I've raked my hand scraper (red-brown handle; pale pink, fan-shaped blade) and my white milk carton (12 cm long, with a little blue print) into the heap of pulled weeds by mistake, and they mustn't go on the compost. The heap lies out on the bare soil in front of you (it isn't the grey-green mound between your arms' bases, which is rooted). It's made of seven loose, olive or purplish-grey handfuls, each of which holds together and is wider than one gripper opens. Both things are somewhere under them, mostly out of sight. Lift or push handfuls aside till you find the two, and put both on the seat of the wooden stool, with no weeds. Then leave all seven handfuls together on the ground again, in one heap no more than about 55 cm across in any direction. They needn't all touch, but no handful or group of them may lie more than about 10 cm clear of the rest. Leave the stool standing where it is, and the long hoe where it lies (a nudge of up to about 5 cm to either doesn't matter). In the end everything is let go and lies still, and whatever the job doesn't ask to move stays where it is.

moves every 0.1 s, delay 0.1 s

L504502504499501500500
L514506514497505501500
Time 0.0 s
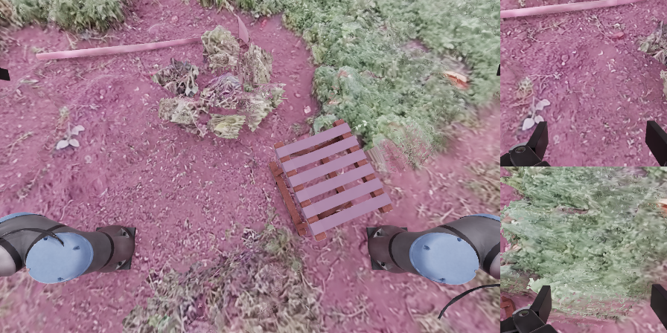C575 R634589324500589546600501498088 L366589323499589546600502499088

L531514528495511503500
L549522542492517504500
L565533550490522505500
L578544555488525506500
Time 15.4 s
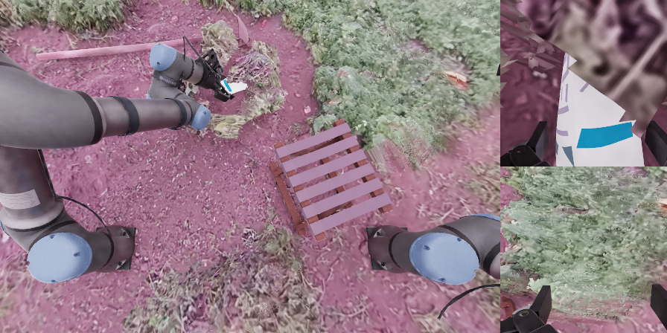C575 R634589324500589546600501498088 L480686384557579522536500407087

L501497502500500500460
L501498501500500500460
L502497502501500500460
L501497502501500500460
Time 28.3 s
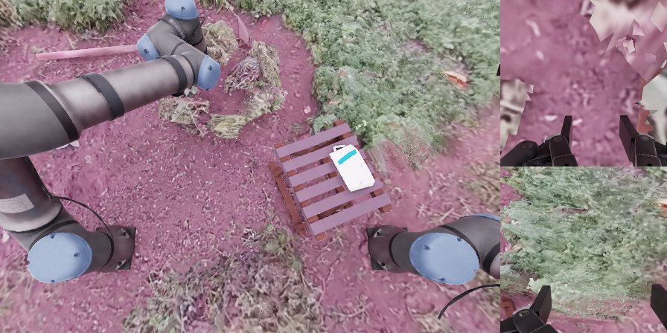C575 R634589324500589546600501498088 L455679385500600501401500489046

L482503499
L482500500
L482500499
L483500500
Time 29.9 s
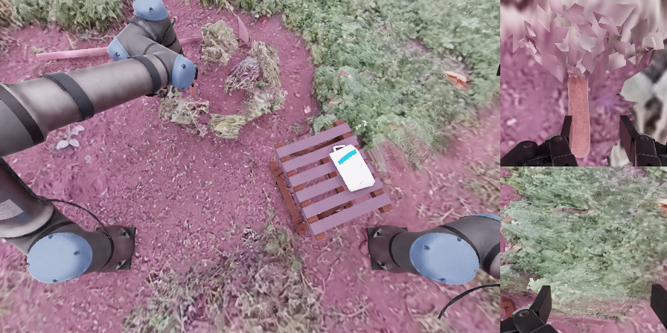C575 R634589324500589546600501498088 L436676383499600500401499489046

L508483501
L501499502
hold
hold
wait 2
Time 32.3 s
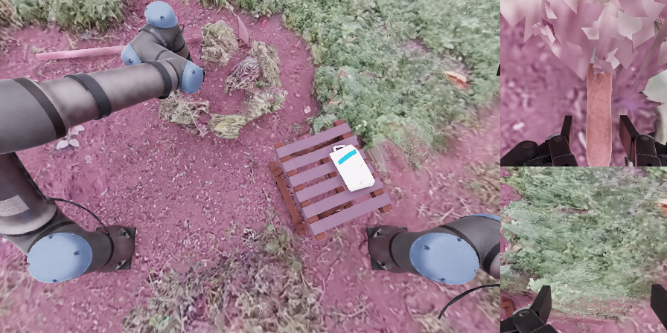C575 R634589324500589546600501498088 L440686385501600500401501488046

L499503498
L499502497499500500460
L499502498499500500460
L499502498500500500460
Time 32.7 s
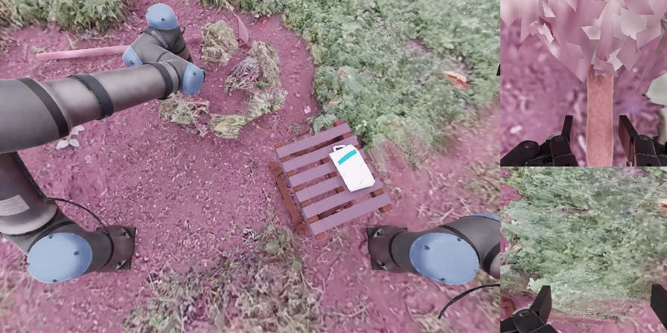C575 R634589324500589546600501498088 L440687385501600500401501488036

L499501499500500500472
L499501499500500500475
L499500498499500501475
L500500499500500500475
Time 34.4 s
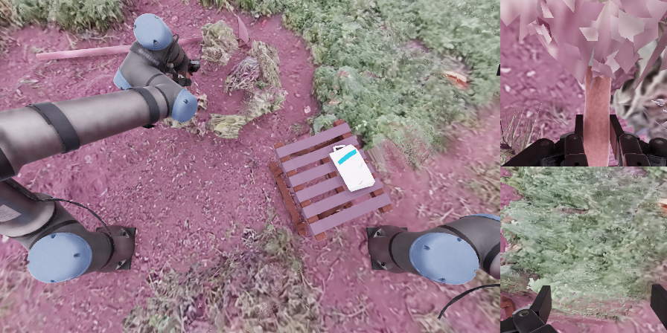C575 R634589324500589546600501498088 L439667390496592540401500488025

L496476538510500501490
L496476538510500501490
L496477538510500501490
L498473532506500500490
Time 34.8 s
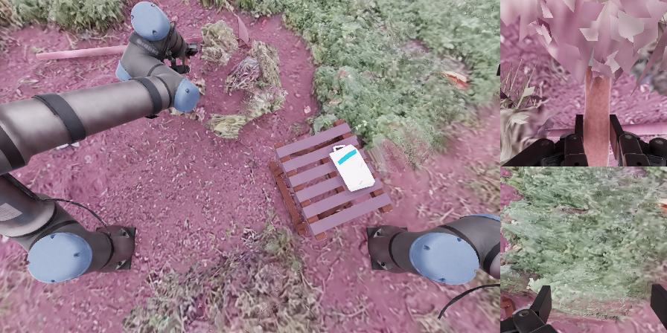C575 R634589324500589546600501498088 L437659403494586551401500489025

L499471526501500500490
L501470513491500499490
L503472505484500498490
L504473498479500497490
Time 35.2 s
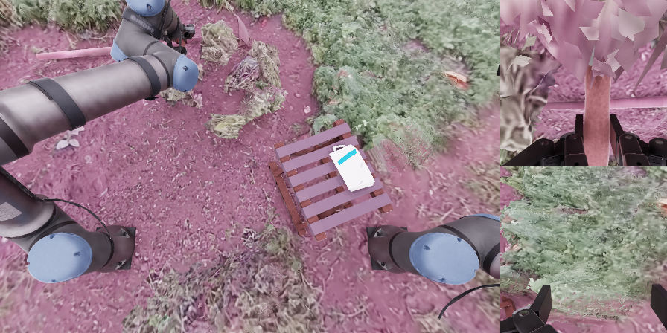C575 R634589324500589546600501498088 L437649411494587548401500489025

L505472496479500497490
L505472493479500497490
L506472492479500497490
L508471490479500497490
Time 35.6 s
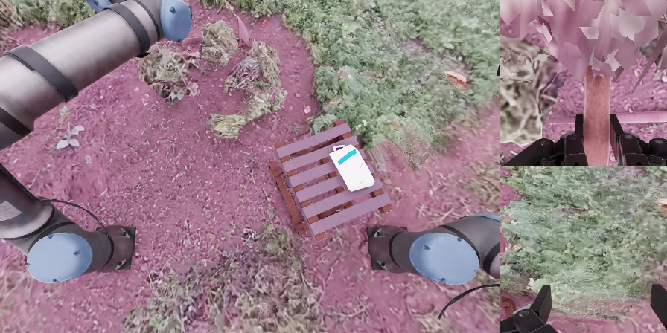C575 R634589324500589546600501498088 L439640408498597523401500489025

L510471488479500497490
L517467479486496498490
L523463472492492498490
L530461464498490499490
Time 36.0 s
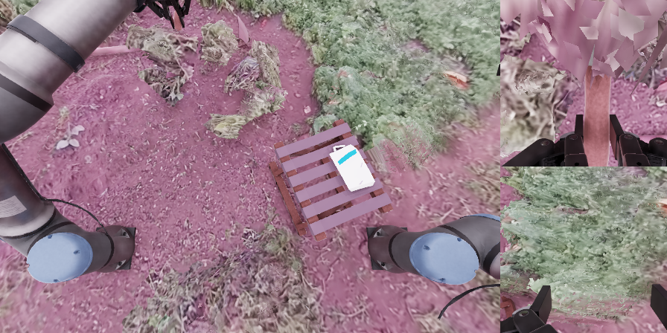C575 R634589324500589546600501498088 L443630403500600501401500486025

L532459462500490499490
L533461459501490500490
L532464458500490500490
L533464458500490500490
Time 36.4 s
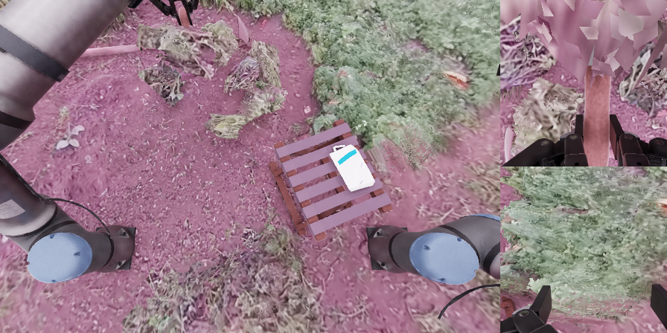C575 R634589324500589546600501498088 L454617389501600500404500473025

L533464458500490500490
L522474473501494500490
L509486488
L500496500
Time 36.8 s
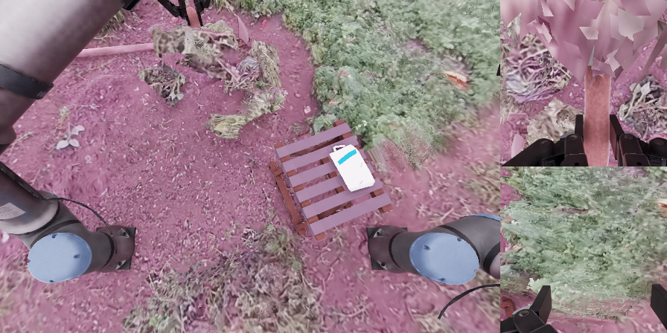C575 R634589324500589546600501498088 L464607376500600500407500464025

L500497500
L500497500
L500497500
L500498500
L500498500
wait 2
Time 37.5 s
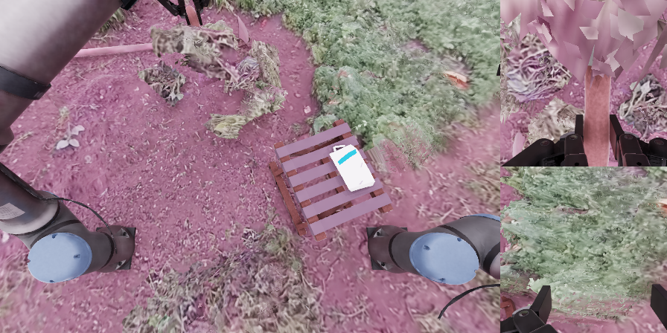C575 R634589324500589546600501498088 L464606376500600500407500464025

hold
L498505502
L496510504501502500490
L493515506
L492516506501503501490
L491516506501502501490
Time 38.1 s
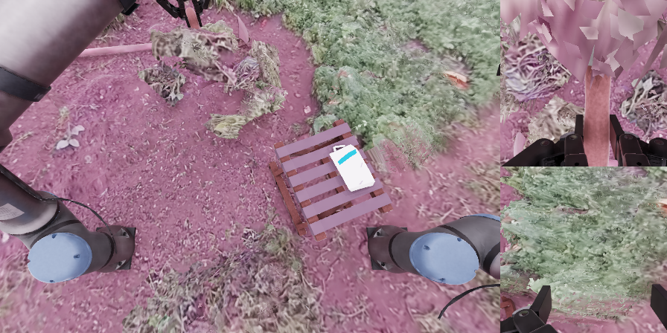C575 R634589324500589546600501498088 L462609378501600501406501466025

L492516505501503501490
L492515505501502500490
L493515505501503500490
L492516505501502501490
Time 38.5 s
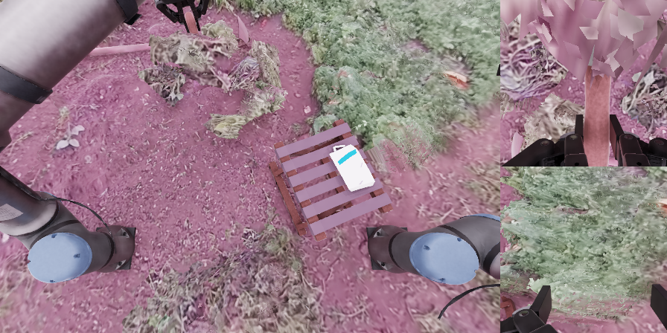C575 R634589324500589546600501498088 L460614380500600503405501469025

L492516505501503501490
L492517505501502501490
L492516505501503501490
L492515505
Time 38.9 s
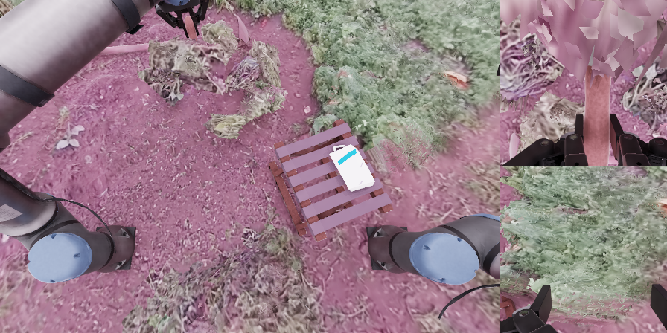C575 R634589324500589546600501498088 L458619382500600505404501472025

L492515505501503501490
L492517505
L492518505501503501490
L492516505501502500490
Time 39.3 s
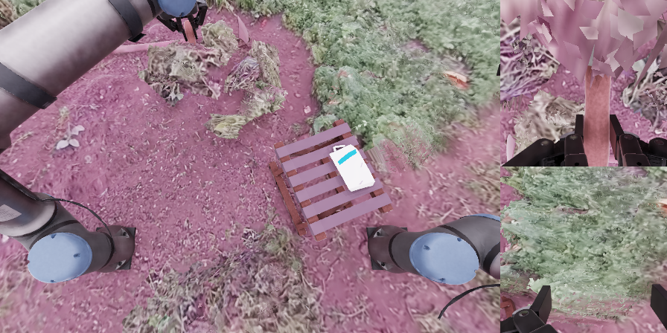C575 R634589324500589546600501498088 L455623384499600506403501475025

L492517505501503501490
L492516505501502500490
L492516505501502501490
L492518505501502501490
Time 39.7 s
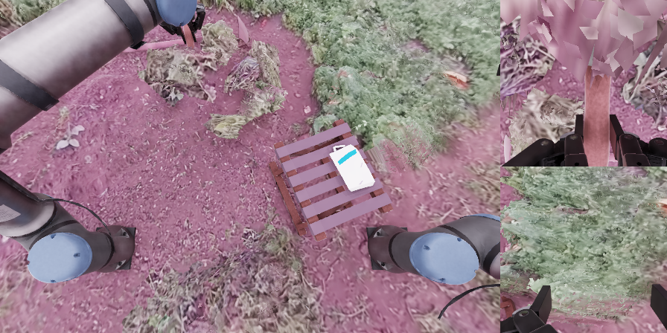C575 R634589324500589546600501498088 L453628386499600508402501479025

L492517505501503501490
L492519505501503501490
L492518504
L493519504501502501490
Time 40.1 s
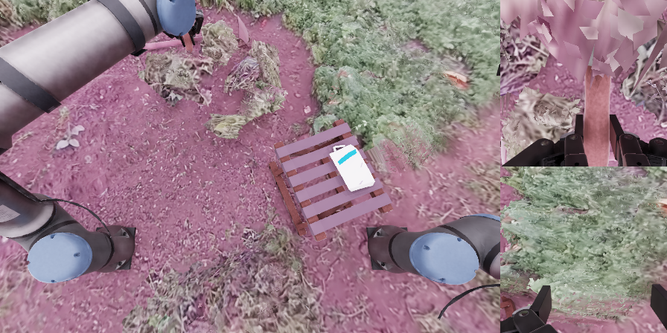C575 R634589324500589546600501498088 L451633388499599511402501482025

L493519503501503501490
L493521503502503501490
L493520503502503501490
L493520503502503501490
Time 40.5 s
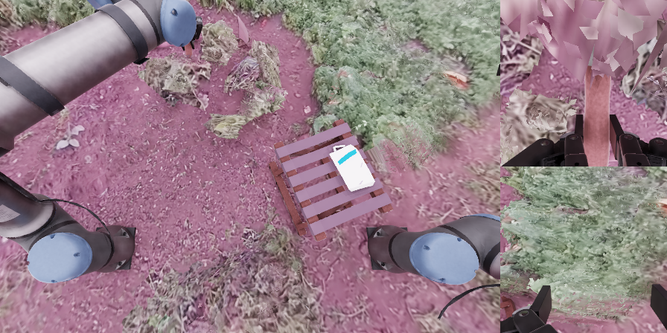C575 R634589324500589546600501498088 L449638389499599513401501485025

L494517502502503501490
L495518501503501501490
L496519500504500501490
L497519499505500501490
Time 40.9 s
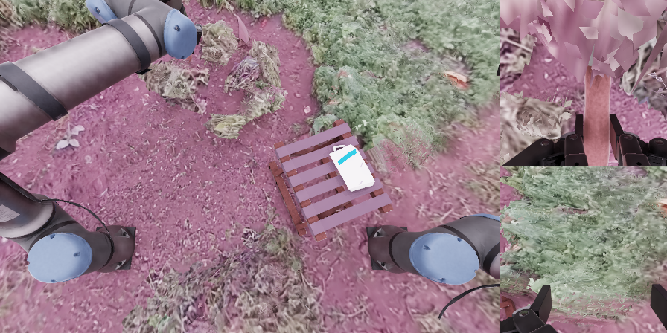C575 R634589324500589546600501498088 L447644391499599517401501488025

L498518499505500501490
L497518499505500501490
L498513499504500501490
L498514497504500501490
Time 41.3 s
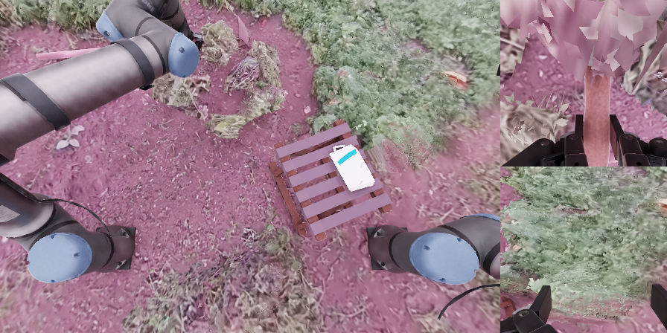C575 R634589324500589546600501498088 L446650391498597523401501488025

L500515497505500501490
L499519496506500501490
L500518496506500501490
L499518496506500501490
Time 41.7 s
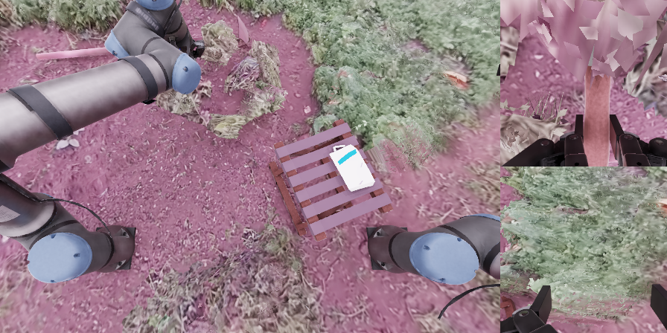C575 R634589324500589546600501498088 L446655390497595530401500488025

L500513496504500501490
L500513496507500501490
L500513494510500502490
L500517493514500502490
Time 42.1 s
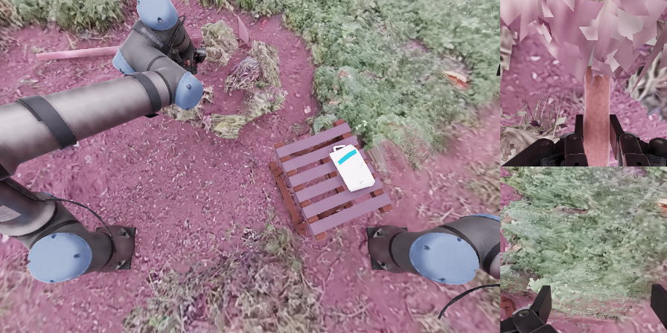C575 R634589324500589546600501498088 L446659389496592538401500488025

L500504492517500502490
L500493492519499502490
L500482492521499503490
L500480494522500503490
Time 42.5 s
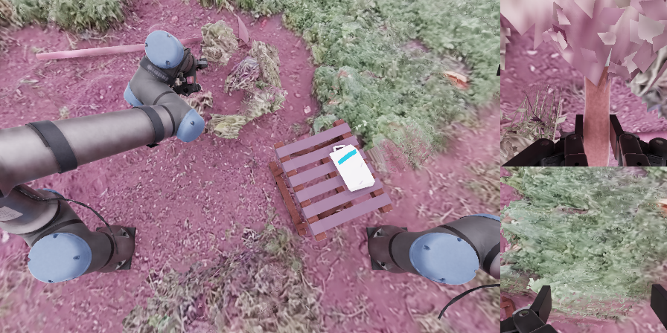C575 R634589324500589546600501498088 L447659387494582557401501488025

L499479501522500504490
L498478507522500504490
L497485513516500503490
L497493513511500502490
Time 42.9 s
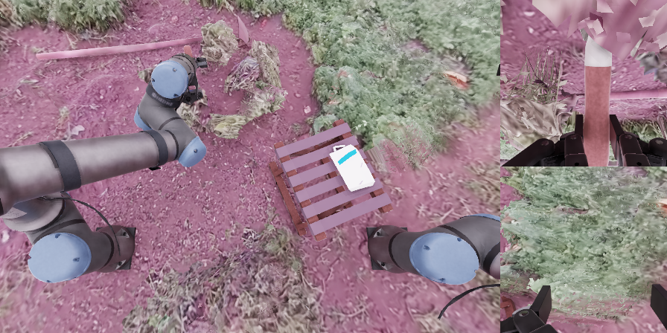C575 R634589324500589546600501498088 L447650388491563577401501488025

L497497514506500501490
L497496514506500501490
L497497515504500501490
L497500516
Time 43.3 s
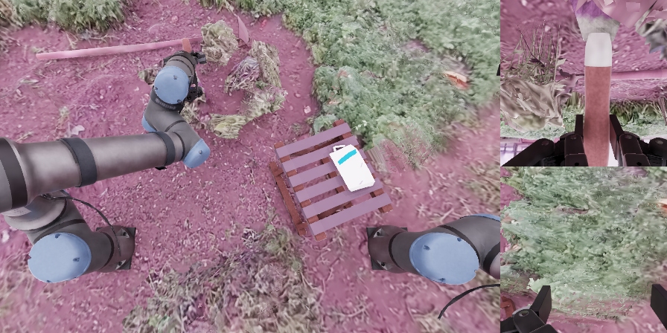C575 R634589324500589546600501498088 L446648393490555583401501488025

L497501517
L497502516
L497502516501500500490
L497501516
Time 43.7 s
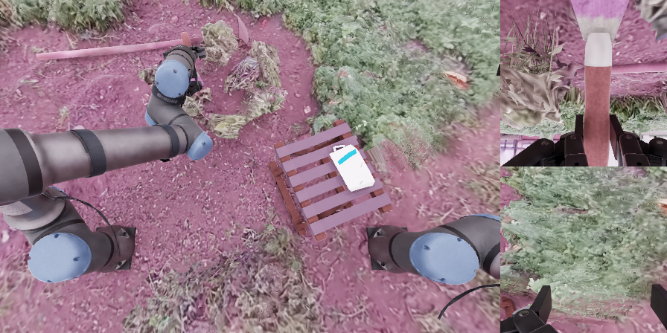C575 R634589324500589546600501498088 L445647399490554584401500488025

L497502515
L498501514
L498503510501500501490
L497488519499500501490
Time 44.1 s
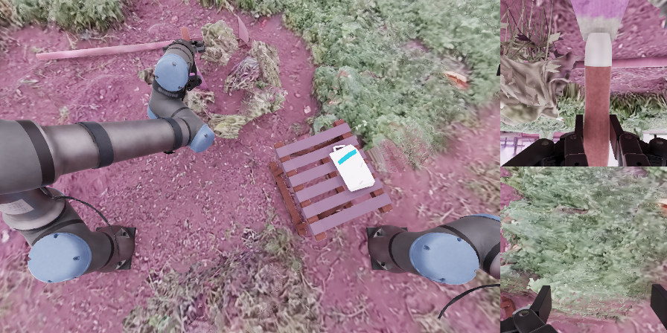C575 R634589324500589546600501498088 L444647404490553585401501488025

L496475527497500500490
L496477523496500500490
L498490510
hold
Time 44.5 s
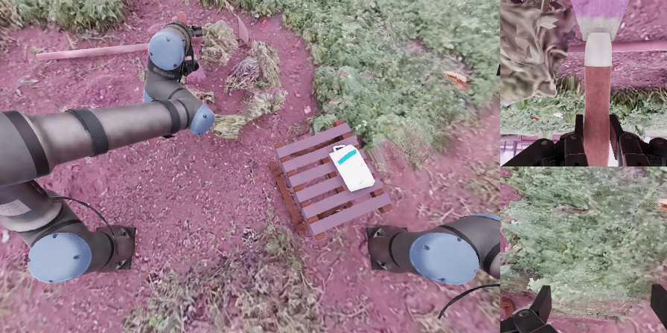C575 R634589324500589546600501498088 L444640412490555583401500488025

hold
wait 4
L504483493493499499490
L509466486485498498490
L516452478480497496490
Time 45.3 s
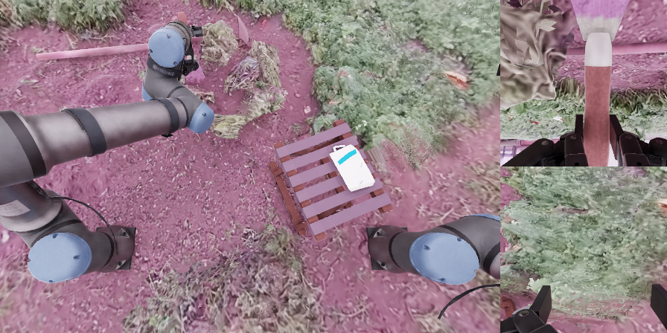C575 R634589324500589546600501498088 L444638410489559580401499488025

L519456475481497496490
L521465472481497495490
L521470471481496495490
L523474468480496495490
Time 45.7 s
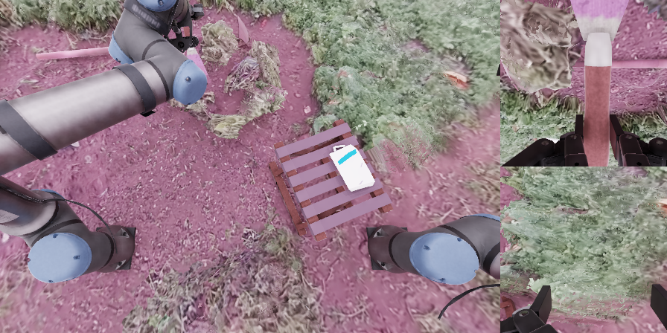C575 R634589324500589546600501498088 L450624402490577563401500484025

L525473466480496495490
L526472465480496495490
L526472465480496495490
L526474465480496496490
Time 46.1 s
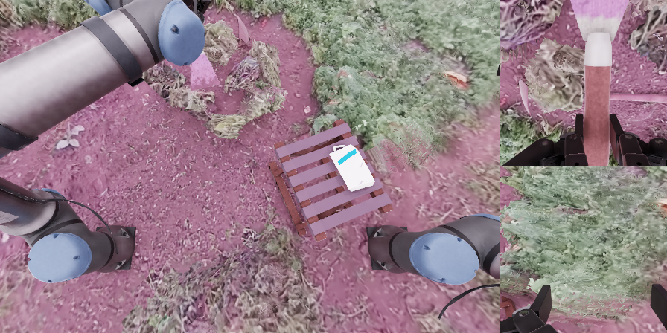C575 R634589324500589546600501498088 L459612388492592538403501478025

L526475464480496496490
L518484477487497497490
L509494490494499498490
L501502500
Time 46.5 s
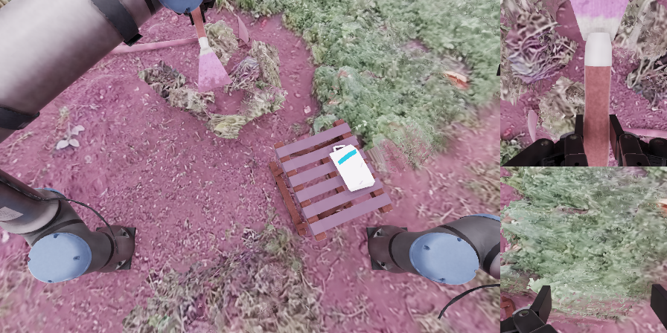C575 R634589324500589546600501498088 L466606379495598521403500474025

hold
hold
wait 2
L508503494
L529507480498499499490
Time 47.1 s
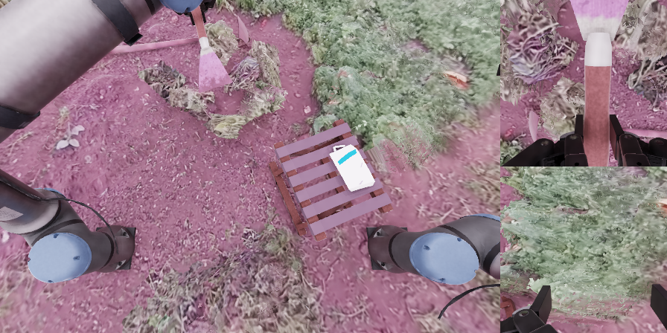C575 R634589324500589546600501498088 L466606379495598520403501474025

L559512458497498497490
L585518435495497496490
L600521413494497496490
L605524394492497496490
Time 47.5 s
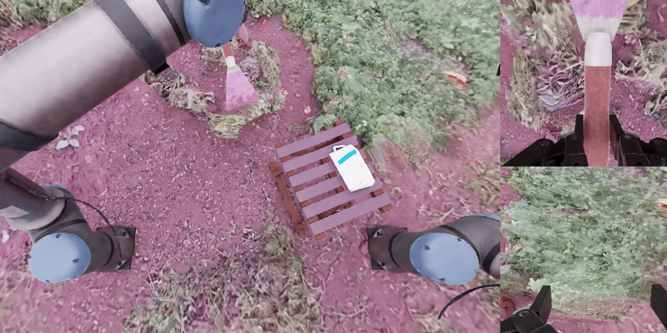C575 R634589324500589546600501498088 L487611363498599516404503471025

L567517426495498498490
L562517419495498498490
L561518408494497499490
L554516416494498499490
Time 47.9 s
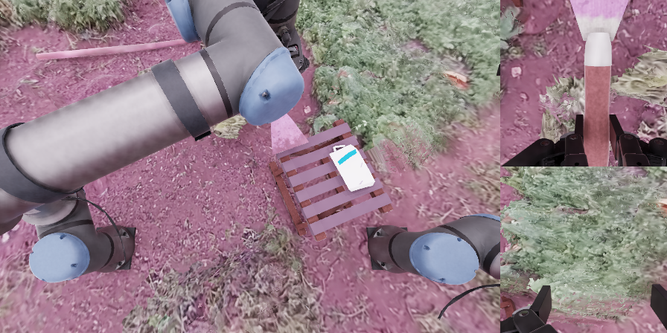C575 R634589324500589546600501498088 L515617332501600509405504468025

L543514422495498500490
L535514423496498501490
L540515408495497501490
L522510441497498501490
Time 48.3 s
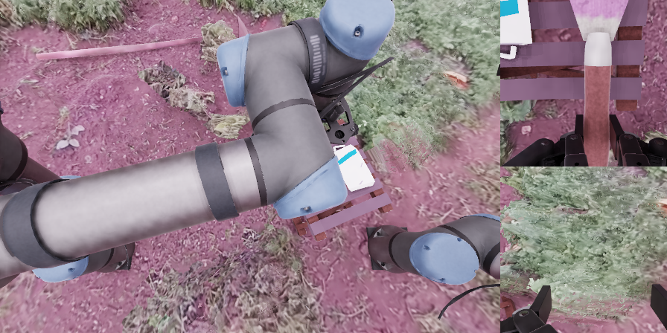C575 R634589324500589546600501498088 L532623301501600502406502465025

L510505473
L502502492
hold
hold
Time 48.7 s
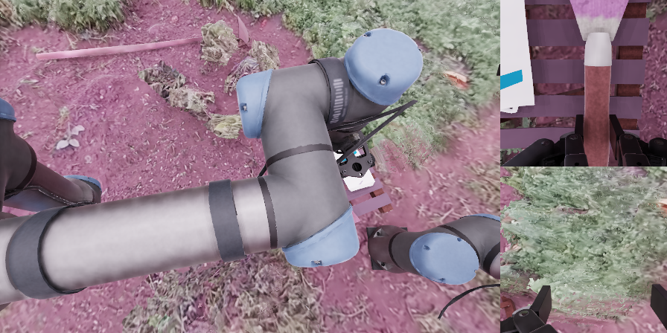C575 R634589324500589546600501498088 L536625290500600500407500464025

hold
hold
L500505499
L501511499
L500516500
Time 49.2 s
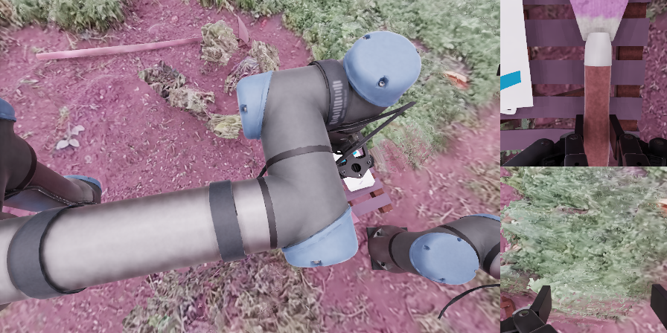C575 R634589324500589546600501498088 L536626290500600500407500464025

L500517500
L500518500
L501511500499500501523
L500506500499500501523
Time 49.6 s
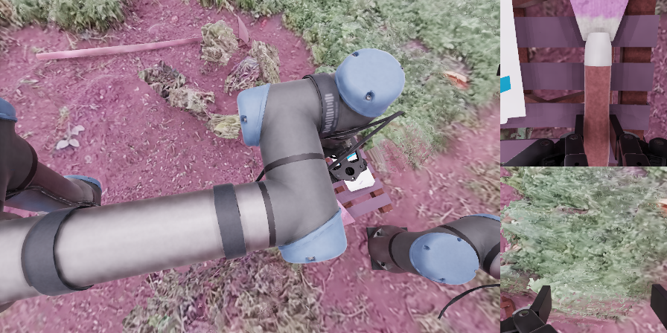C575 R634589324500589546600501498088 L536631290500600500407501464025

L500501500500500501523
L500500501500500500515
hold
hold
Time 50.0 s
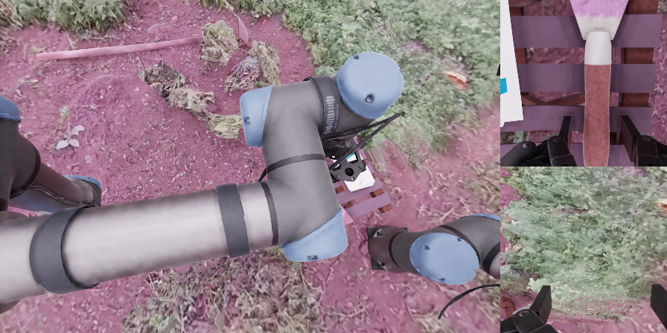C575 R634589324500589546600501498088 L536632290500600500407500464048

hold
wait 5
L499477501
L497454502
L482443511501500499540
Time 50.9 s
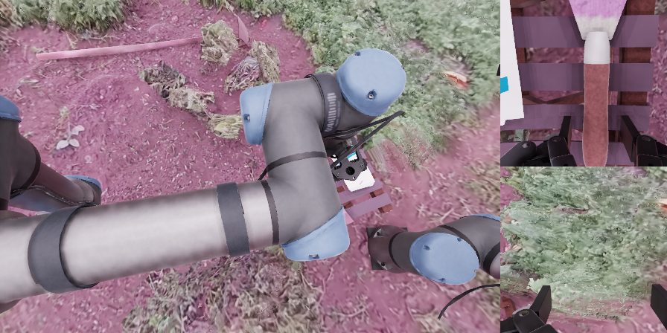C575 R634589324500589546600501498088 L535628290499600500407499464048

L468450518501500499540
L456459525500500499539
L454464525500500500526
L470476516500500500513
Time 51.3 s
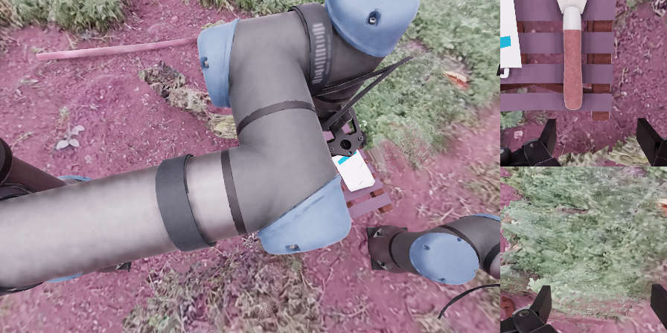C575 R634589324500589546600501498088 L525611297500600500407500464081

L486489506
hold
hold
hold
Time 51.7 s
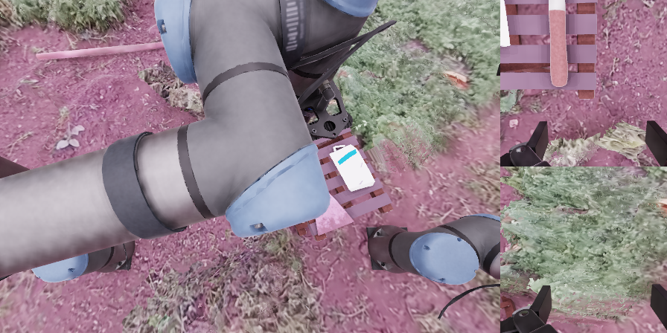C575 R634589324500589546600501498088 L519607300499600500407500464088

hold
L499501502
L496503508500502500500
L490507518500505500500
L484512528500509500500
L478515536500511500500
L473516542500513500500
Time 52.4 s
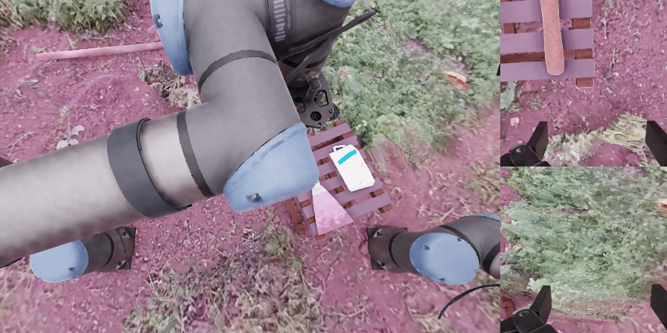C575 R634589324500589546600501498088 L515610308500600500404500473088

L467518546500515500500
L462520549500517500500
L457521550500517500500
L454521550500517500500
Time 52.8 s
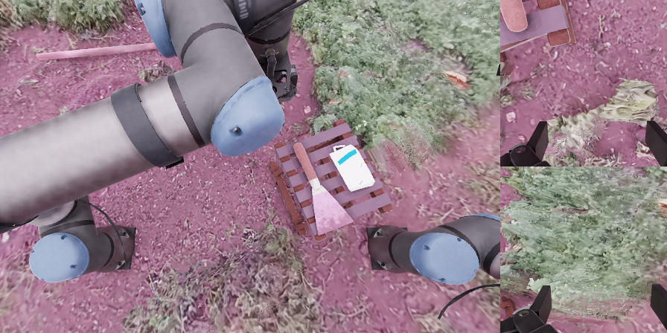C575 R634589324500589546600501498088 L504616323500600500401500490088

L452521548500518500500
L451521546500518500500
L450521542500517500500
L451520537500516500500
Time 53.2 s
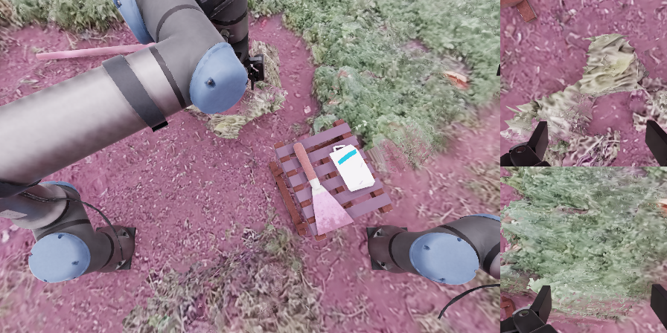C575 R634589324500589546600501498088 L488624341500600501401500512088

L454517531500515500500
L459515526500513500500
L466512521500510500500
L473510515500508500500
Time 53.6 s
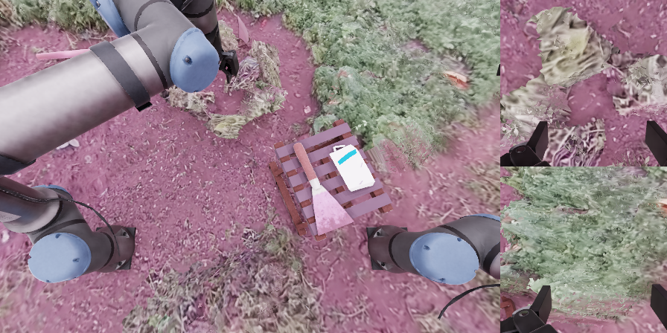C575 R634589324500589546600501498088 L472630352500600501404500530088

L483505509500505500500
L491503503
L497500500
hold
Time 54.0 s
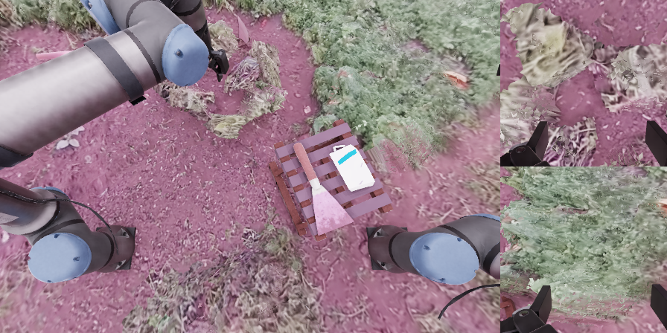C575 R634589324500589546600501498088 L467632355500600501406500535088

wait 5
L498501502
L492503505500502500500
L482507510500505500500
L472511514499509500500
